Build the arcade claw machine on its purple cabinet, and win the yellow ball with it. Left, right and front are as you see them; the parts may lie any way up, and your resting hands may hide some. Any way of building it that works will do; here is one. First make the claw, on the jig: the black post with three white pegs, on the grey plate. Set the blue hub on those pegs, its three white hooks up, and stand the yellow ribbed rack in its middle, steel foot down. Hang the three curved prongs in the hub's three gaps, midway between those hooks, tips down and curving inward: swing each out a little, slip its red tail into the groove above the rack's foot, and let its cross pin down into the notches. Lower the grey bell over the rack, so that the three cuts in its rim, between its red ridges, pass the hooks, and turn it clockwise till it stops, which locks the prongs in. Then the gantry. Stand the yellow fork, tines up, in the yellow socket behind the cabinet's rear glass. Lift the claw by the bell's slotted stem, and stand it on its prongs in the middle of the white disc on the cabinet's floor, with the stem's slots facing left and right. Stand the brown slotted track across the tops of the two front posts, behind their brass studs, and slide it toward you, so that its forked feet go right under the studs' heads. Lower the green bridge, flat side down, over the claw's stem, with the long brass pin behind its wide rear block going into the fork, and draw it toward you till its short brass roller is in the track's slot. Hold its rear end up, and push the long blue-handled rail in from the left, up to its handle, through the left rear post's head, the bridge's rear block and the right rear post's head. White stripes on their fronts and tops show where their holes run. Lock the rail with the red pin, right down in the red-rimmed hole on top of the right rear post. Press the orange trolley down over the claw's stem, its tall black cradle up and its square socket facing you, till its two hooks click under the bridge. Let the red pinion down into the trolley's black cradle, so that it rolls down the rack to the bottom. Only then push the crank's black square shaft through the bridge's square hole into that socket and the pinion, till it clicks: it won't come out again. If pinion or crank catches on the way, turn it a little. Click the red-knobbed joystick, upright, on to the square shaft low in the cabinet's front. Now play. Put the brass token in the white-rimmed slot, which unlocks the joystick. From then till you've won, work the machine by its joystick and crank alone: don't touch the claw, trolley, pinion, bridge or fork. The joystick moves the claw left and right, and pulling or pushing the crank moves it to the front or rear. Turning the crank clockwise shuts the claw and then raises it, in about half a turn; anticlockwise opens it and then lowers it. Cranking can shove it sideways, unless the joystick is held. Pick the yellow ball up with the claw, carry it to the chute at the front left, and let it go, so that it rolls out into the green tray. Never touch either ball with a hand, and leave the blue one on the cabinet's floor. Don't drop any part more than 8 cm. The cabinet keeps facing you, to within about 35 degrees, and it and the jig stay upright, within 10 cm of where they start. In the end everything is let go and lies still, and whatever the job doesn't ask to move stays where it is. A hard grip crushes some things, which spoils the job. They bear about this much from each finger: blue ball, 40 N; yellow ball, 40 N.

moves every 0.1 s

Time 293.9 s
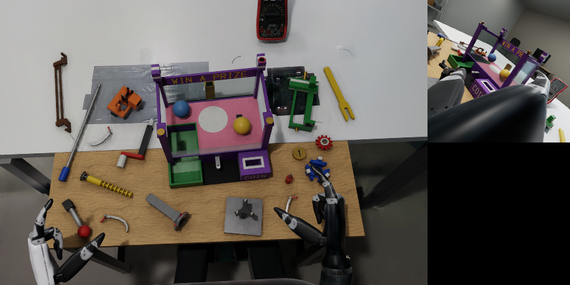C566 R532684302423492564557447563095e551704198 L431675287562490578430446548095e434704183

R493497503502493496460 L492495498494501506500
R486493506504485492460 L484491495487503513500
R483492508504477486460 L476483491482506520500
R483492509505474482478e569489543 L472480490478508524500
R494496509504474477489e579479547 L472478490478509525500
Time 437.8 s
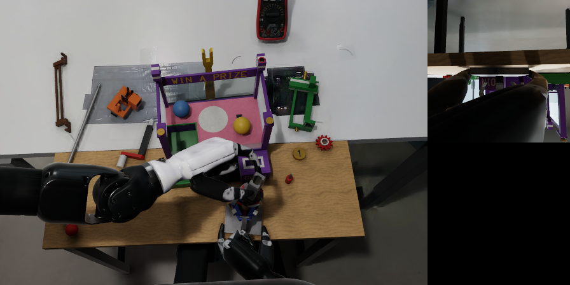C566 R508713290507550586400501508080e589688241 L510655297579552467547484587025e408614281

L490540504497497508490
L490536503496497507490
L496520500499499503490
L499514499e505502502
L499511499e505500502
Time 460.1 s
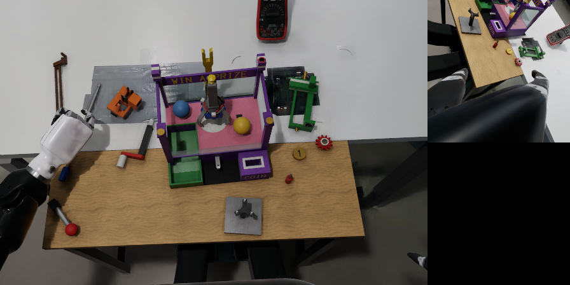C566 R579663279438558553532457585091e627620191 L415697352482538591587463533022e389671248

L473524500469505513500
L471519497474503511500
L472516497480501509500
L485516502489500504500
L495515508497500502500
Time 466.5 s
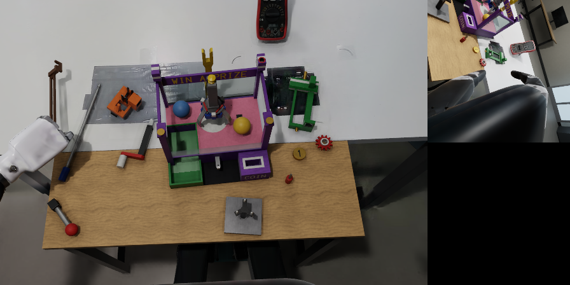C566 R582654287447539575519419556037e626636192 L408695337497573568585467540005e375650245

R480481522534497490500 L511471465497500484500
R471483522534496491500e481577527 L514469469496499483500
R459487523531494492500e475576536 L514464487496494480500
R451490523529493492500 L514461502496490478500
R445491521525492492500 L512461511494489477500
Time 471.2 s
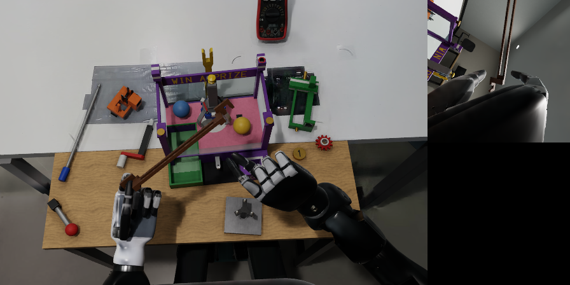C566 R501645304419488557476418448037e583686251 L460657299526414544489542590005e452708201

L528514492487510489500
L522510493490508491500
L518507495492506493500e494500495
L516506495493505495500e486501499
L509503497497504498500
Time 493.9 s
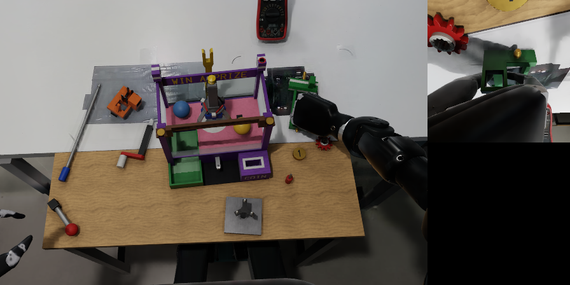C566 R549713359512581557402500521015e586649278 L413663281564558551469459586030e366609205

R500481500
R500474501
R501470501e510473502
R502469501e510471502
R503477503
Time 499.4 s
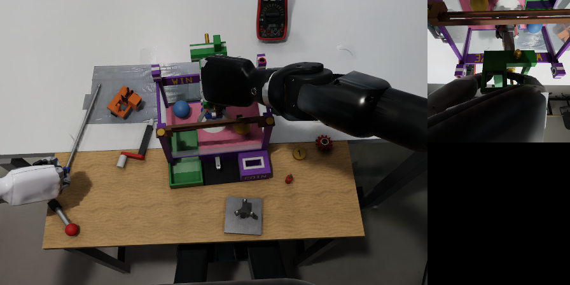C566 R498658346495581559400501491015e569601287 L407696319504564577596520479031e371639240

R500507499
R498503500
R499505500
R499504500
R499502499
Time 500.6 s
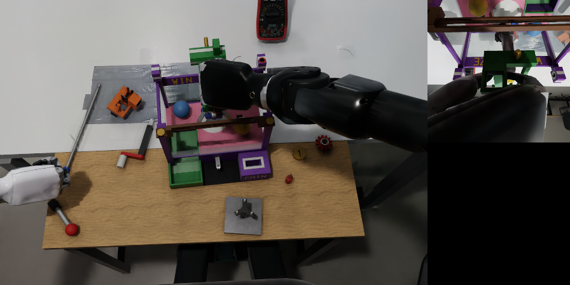C566 R497660346495580559400500491015e568601287 L407696319504564577596520479031e371639240

R502505499
R500506499
R500507499
R500507500e495498501
R501507501e494497501
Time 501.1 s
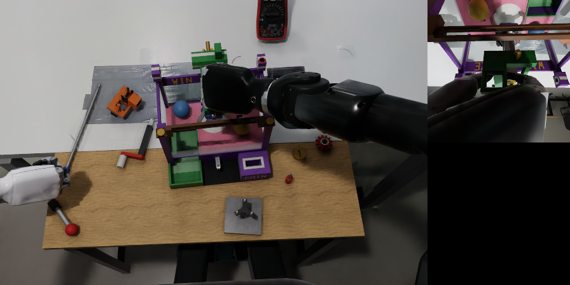C566 R498663346495581559400501492015e567602287 L407696319504564577596520479031e371639240

R499507500
R498504501
R499506500
R500506500
R500507500
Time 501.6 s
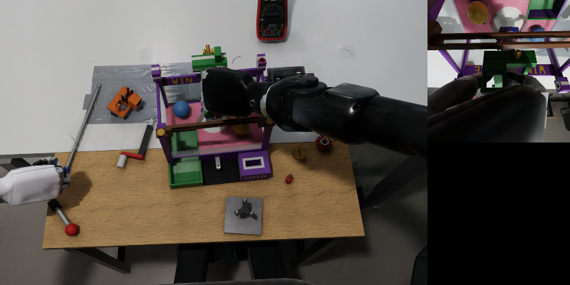C566 R498665346495580559400500492015e566603288 L407696319504564577596520479031e371639240

R499507500
R499506500
R500503500
hold
hold
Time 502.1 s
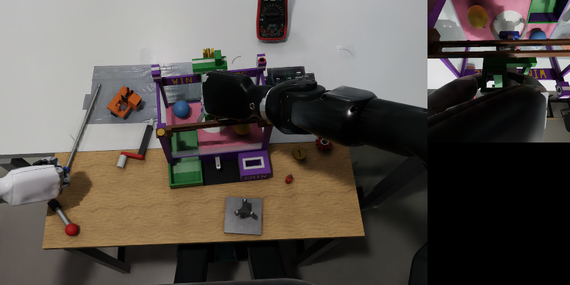C566 R498668346496581559400501492015e566604288 L407696319504564577596520479031e371639240

hold
hold
R500498499
R500496498
R500497496
R501498496
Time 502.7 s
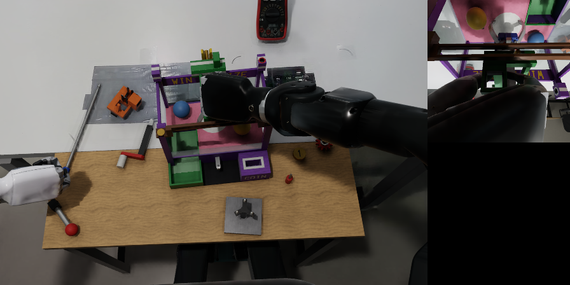C566 R497668344495581559400500491015e566604288 L407696319504564577596520479031e371639240

R500498495
R500499494
R500499495
R500499497
hold
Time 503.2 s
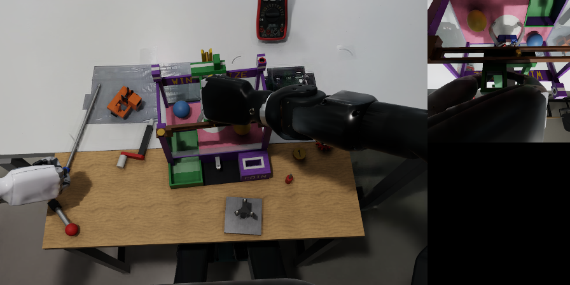C566 R497668343495581559400500491015e567603288 L407696319504564577596520479031e371639240

hold
hold
L499510501
L499519501
L498528502
L498533502
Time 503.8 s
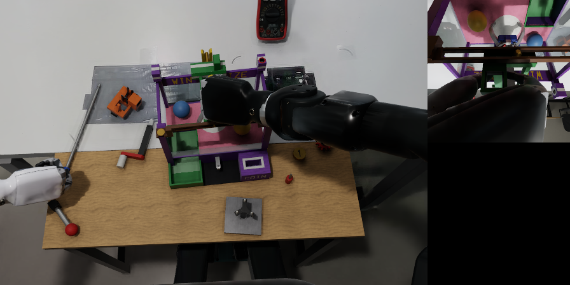C566 R497667343495581559400500491015e567603288 L406701321503562578596520480031e372642241

L498530503e508513511
L499525502e508510511
L500514501
L502504501
hold
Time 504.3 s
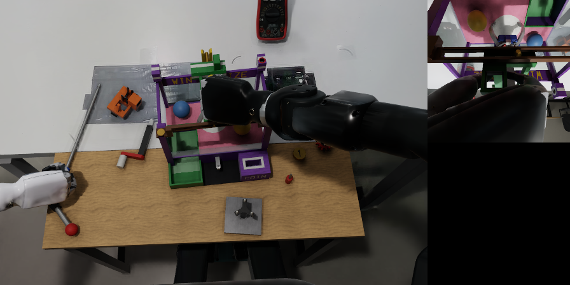C566 R497667343495581559400500491015e567603288 L405710321503563577596520480031e374646244

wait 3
L500504501
L500506502
L500508503
L500506502
L500505500
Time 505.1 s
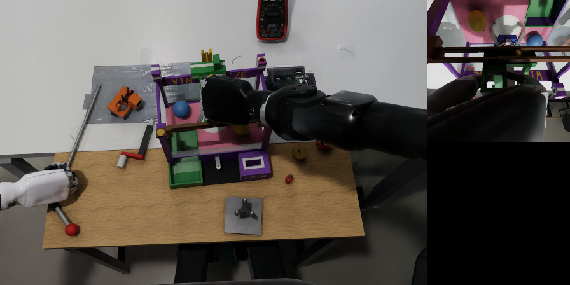C566 R497667343495581559400500491015e567603288 L405712323503563577596519480031e375648246

L499505499
L499506499
L500506499
L500505499e502498504
L500503499e501497504
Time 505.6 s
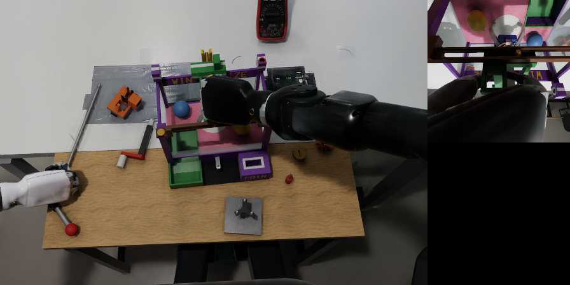C566 R497667343495581559400500491015e567603288 L406713323504563578596519480031e376648246

L499503498
L499503499
L498503499
L499502499
L500500500
L500500500
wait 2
L498499501500500500467
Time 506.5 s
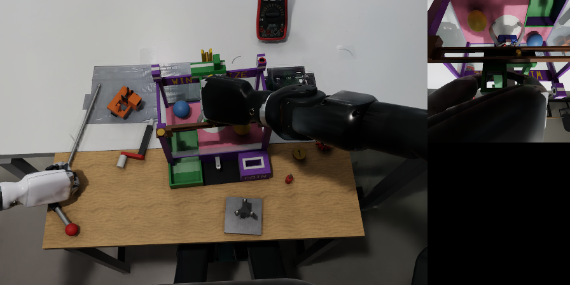C566 R497667343495581559400500491015e567603288 L406713323504563578596520479031e376648247

L497498501500500500467
L499497501500500500489
L499498501500500500489
L500499501500500500489
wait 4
L499489500
L499480501
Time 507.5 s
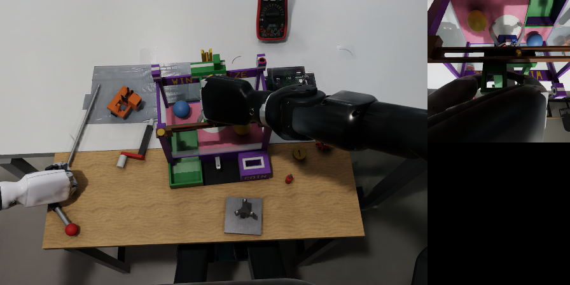C566 R497667343495581559400500491015e567603288 L405712323504564577596520479015e375646247

L498465505502498498490
L498454509503495497490
L496444515505491495490
L495438518506489494490
L495436515506489493490
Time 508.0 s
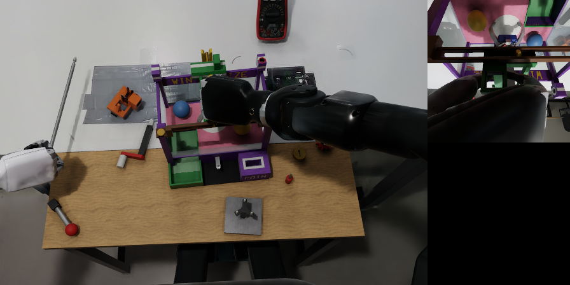C566 R497667343495581559400500491015e567603288 L404690327498561579599512492015e371636243

L495435512505489492490
L496435506504489492490
L497434502503489492490e493465484
L501436501502488487490e494468486
L502437504501486482490
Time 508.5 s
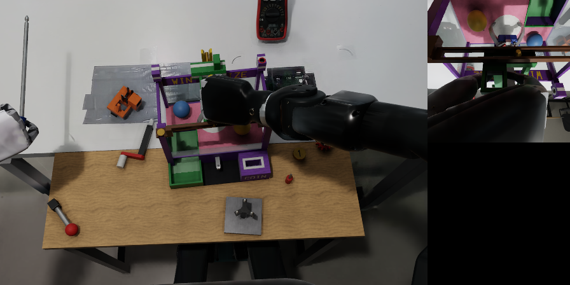C566 R497667343495581559400500491015e567603288 L403662329494559580599495512015e368623237

L501448509499485476490
L499455513498484473490
L494464517496483472490
L490469518495482471490
L485474520494481471490e502496503
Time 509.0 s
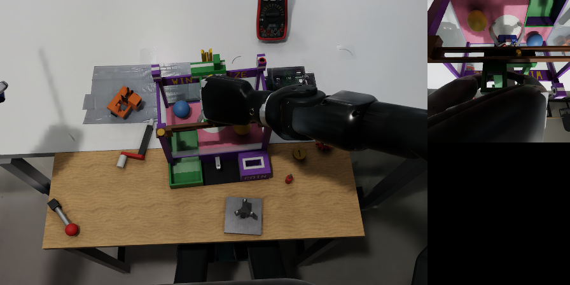C566 R497667343495581559400500491015e567603288 L401640336503567575573448543015e368621235

L483478519493481471490e502496504
L479484519492481472490
L478488518491481472490
L477493516490481472490
L477496514489482472490
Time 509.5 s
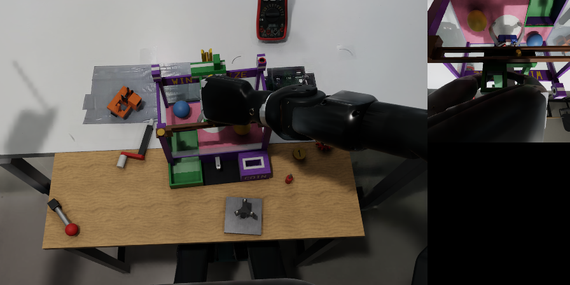C566 R497667343495581559400500491015e567603288 L391634344517573567521431570015e369621237

L478501512488483472490
L479504511487483472490
L481506508487484471490
L484507506487485470490
L488508504486486470490
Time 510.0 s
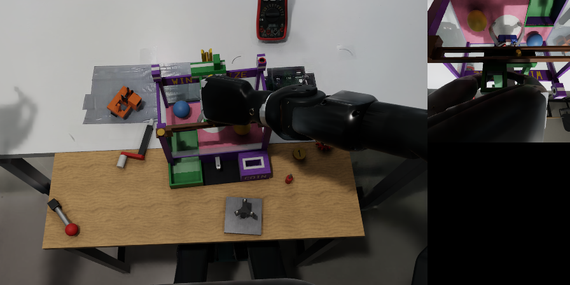C566 R497667343495581559400500491015e567603288 L381636348539571558466452581015e370623240

L491509502486487470490
L496505501492492483490
L499502501498497495490
hold
hold
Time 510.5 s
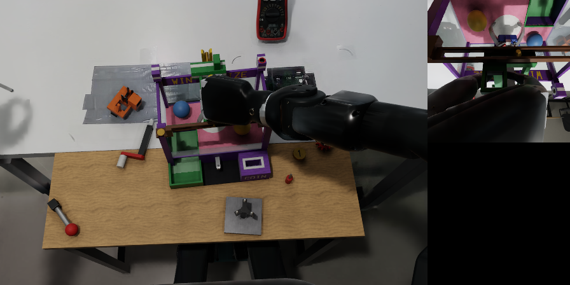C566 R497667343495581559400500491015e567603288 L379638348548567556450468581015e370624241

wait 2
L501500501496497491490
L502500501492495483490
L502502500491495480490
L501502500493495481490
L502502500493495482490
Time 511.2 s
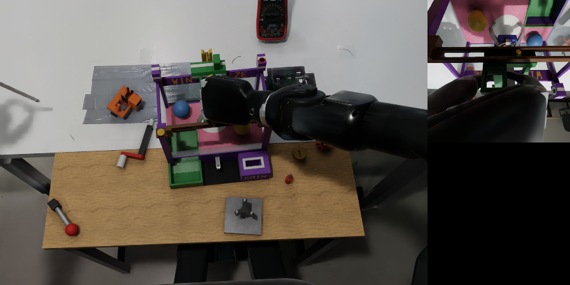C566 R497667343495581559400500491015e567603288 L381639348563556553438495578015e371624243

L503502500493495482490e502481502
L502498500494496484490
L499494500495495484490
L503494501494496482490
L505494501494496481490
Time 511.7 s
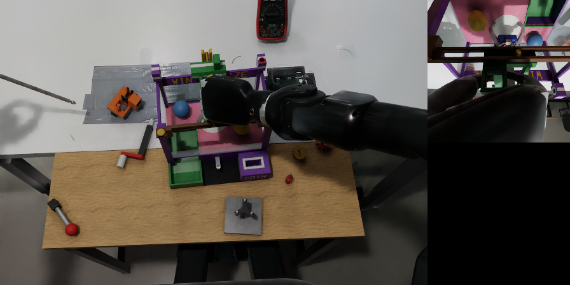C566 R497667343495581559400500491015e567603288 L384639348576537553437526573015e372617245

L507491502495497480490
L510490503495498479490
L510489505496499477490
L514488506497500476490
L514488508498501475490
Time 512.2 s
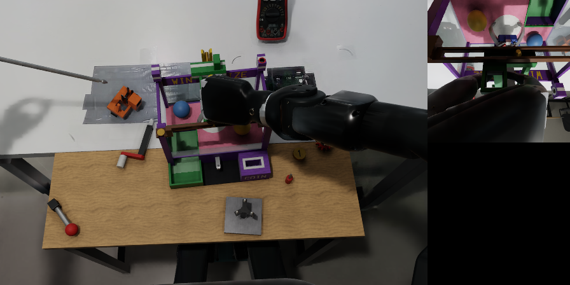C566 R497667343495581559400500491015e567603288 L389634350584505554452555569015e375614249

L515489509498502474490
L513510514499504475490
L511531518501505476490
L502555512500503480490
L495567504498501483490e516550521
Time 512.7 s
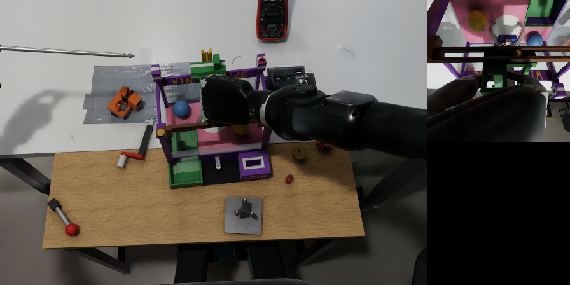C566 R497667343495581559400500491015e567603288 L395643357582468548484567572015e381625259

L487566495498498485490e512547511
L484565490498497488490
L491554488497497491490
L499544490498497493490
L509521494499498496490
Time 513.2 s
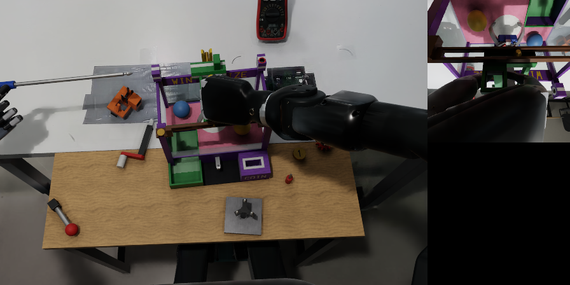C566 R497667343495581559400500491015e567603288 L391668353573456553492571570015e384643261

L515507498
L512497499
L501494499
L497496500
L498497500
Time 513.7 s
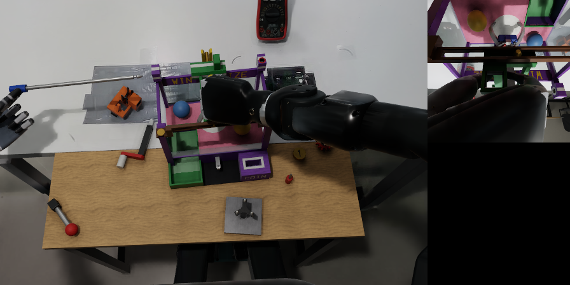C566 R497667343495581559400500491015e567603288 L395669353572456553494572569015e382642259

L499497500
L499497500
L499497500
L499498501
hold
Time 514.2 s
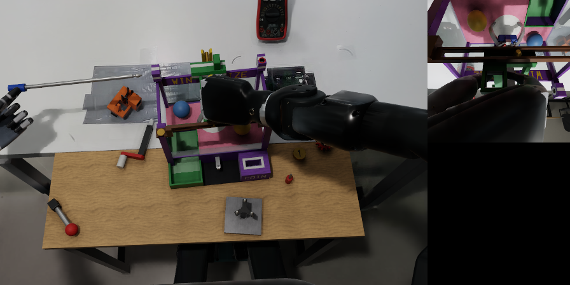C566 R497667343495581559400500491015e567603288 L394669353572455553493571570015e382642259

hold
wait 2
L503500500
L505499500
L507499500
L505498501
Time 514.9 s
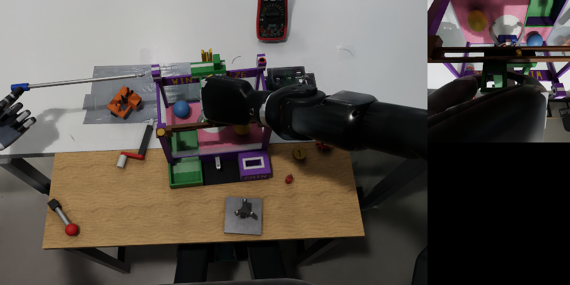C566 R497667343495581559400500491015e567603288 L396669353572455553493572570015e382642259

L505498501501500501490
L505498501
L503499500
hold
hold
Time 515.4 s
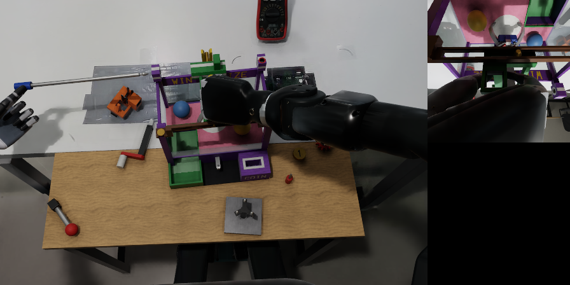C566 R497667343495581559400500491015e567603288 L398668353573455552493571570015e382641259

hold
L502500500
L504500500
L505499500
L505499500
L505499500
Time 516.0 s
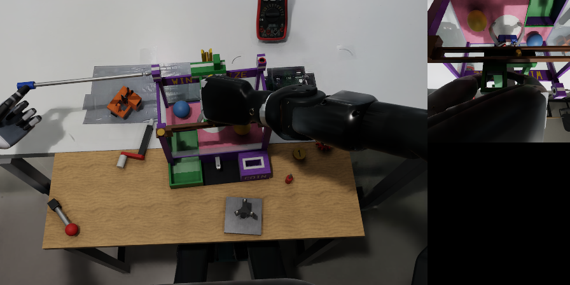C566 R497667343495581559400500491015e567603288 L400668353573456552493571570015e382641259

L505500500
L505499500
L504499500
L505499500
L506500501
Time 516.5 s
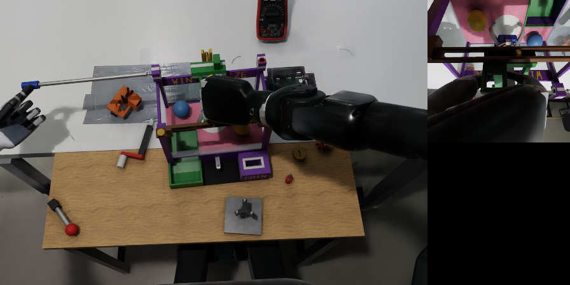C566 R497667343495581559400500491015e567603288 L402668354573456552493571570015e381640258

L508500501
L509500500
L507500500
L506500500
L506500500
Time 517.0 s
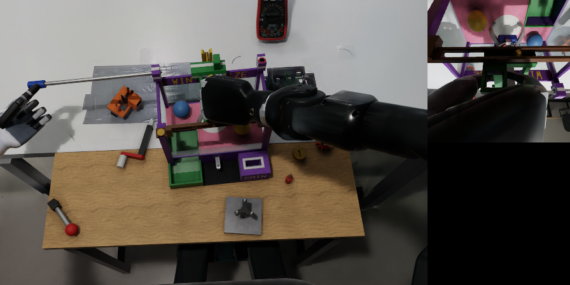C566 R497667343495581559400500491015e567603288 L405668354573456552493571570015e381640258

L506500500
L506500500
L507500501
L508500501
L507500500
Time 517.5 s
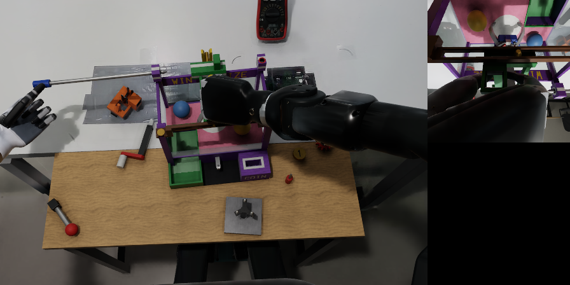C566 R497667343495581559400500491015e567603288 L408668354573456552492571570015e381640259

L507500500
L508500501
L509501501
L507500500
L508500500
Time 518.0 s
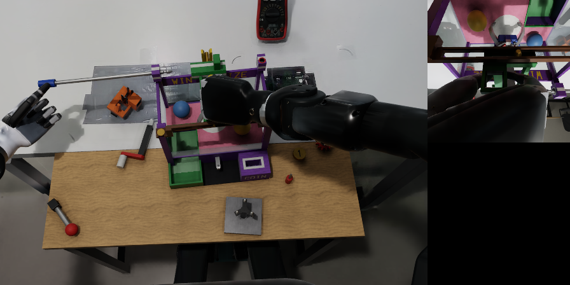C566 R497667343495581559400500491015e567603288 L410668354573456553492571570015e381639259

L509500501
L509500501
L507500501
L508500500
L509501500
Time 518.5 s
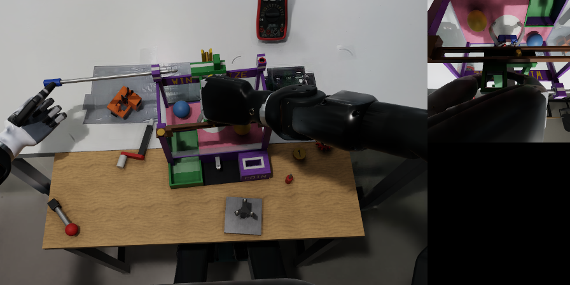C566 R497667343495581559400500491015e567603288 L413668355573456553492571570015e382639259

L510501501
L507500501
L507500500
L508500500
L509500501
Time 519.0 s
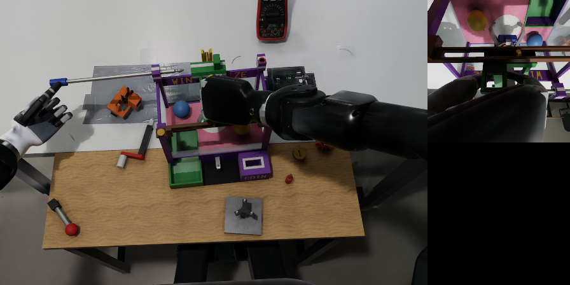C566 R497667343495581559400500491015e567603288 L416668355573456553492571570015e382639260

L507500501
L505500500
L503501500
L502501500
hold
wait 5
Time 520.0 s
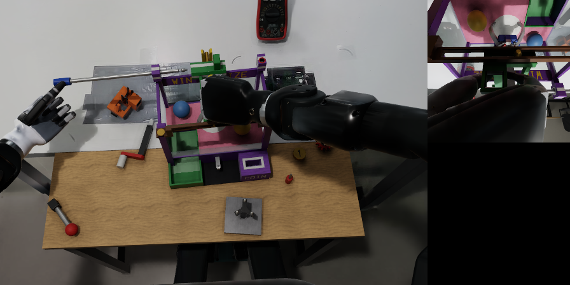C566 R497667343495581559400500491015e567603288 L418668355573456552492571570015e382640260

R500501501
R499502503500500499490
R499502502
hold
hold
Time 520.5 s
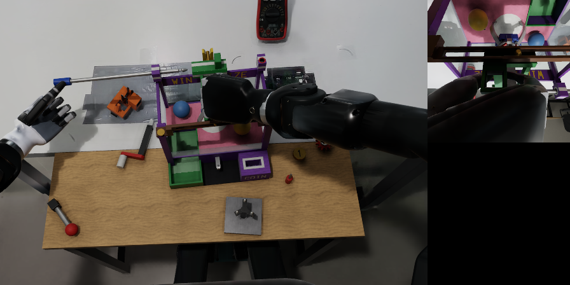C566 R498667343496581559400501491015e567603288 L418668355573456552492571570015e383640260

hold
hold
L503499500
L506499501
L507499501
L507499501
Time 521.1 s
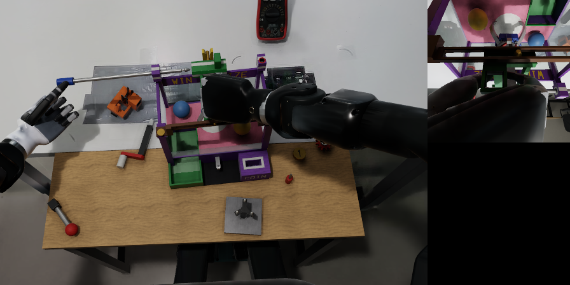C566 R498667344496580559400501491015e567603288 L419668355573456552492571570015e383640260

L506499500
L505499500
L506499500
L507499501
L509499501
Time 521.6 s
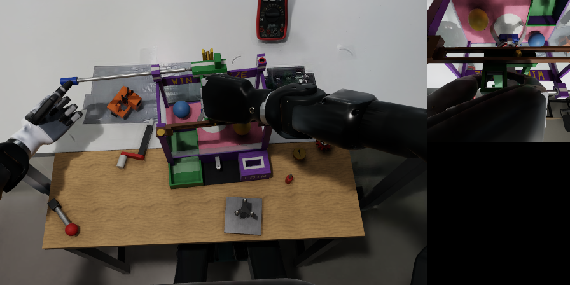C566 R498668344496581559400501491015e567603288 L421668355572456553492571570015e383640261

L510499501
L512499500
L500500500500500500490
L500500500
hold
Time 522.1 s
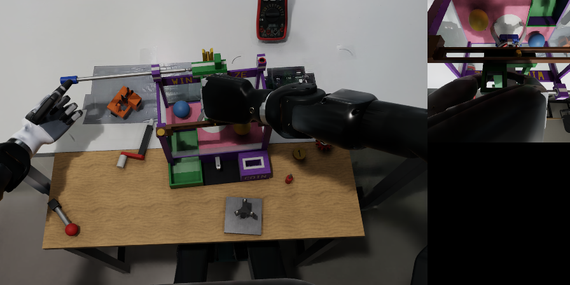C566 R498668343496581559400501491015e567603288 L421667356572456554491570570015e383640261

hold
hold
R500498500 L501499500498501502490
R501496501 L501499500495502504490
R501497501 L501498500494502506490
R501497501 L501498499494502506490
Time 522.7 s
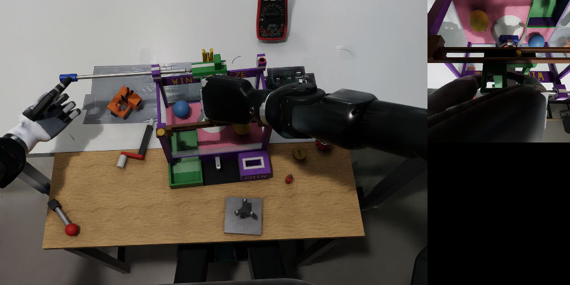C566 R498668343496581559400502491015e567603288 L421666356574461555489574567015e383636261

R500497501 L500501498493503507490
R500497501 L500502498493503507490
R500497501 L498502500494502507490
R500496501 L497502500494501507490
R499497501 L498502500493502507490
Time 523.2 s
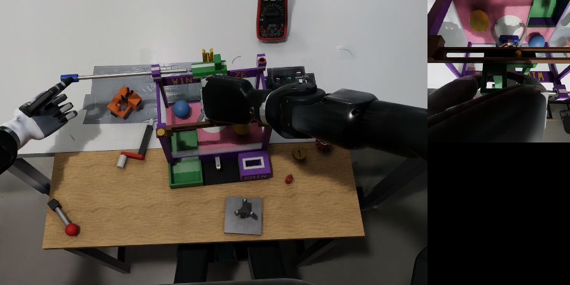C566 R498668343496581559400502491015e567603288 L422666356579474555486580559015e383630262

R499497501 L497502500493502507490
R499498501 L497502500494502507490
R499498501 L497502500494501507490
R499498501 L498502500493501507490
R500498501 L499503500493502507490e507482507
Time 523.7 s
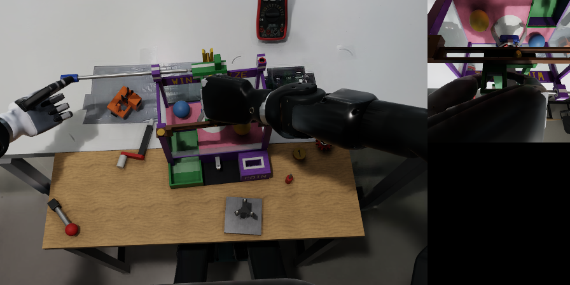C566 R498668343496581559400502491015e567603288 L422666356583485554481584552015e383626263

L499503500494502507490e508480508
L499504500494502508490
R499498501 L499503500493502508490
Re496496500 L499504500493502508490
Re496496500 L499505500493502508490
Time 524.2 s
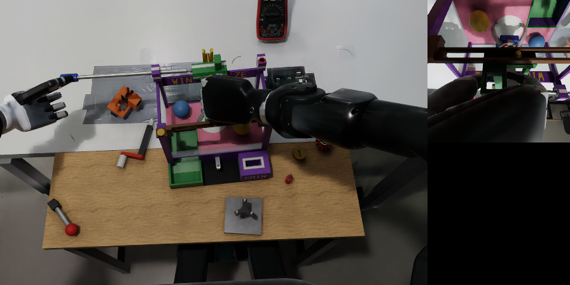C566 R498668343496581558400502491015e566602288 L422665356586498551476587543015e387617266

L499505500493502508490e521472514
L498505500493502509490
L499504500494502510490
L499504500494502510490
L499504500493503509490
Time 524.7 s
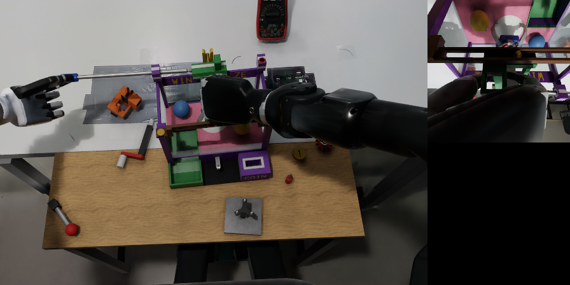C566 R498668343496581558400502491015e566602288 L422665356587510549470589534016e398606273

L499504500496502508490e528485514
L499504500498501506490
L499504500
L498504500
L499504499
L499504499
L499504500
L498504500
L499504499
L498505499502499499490
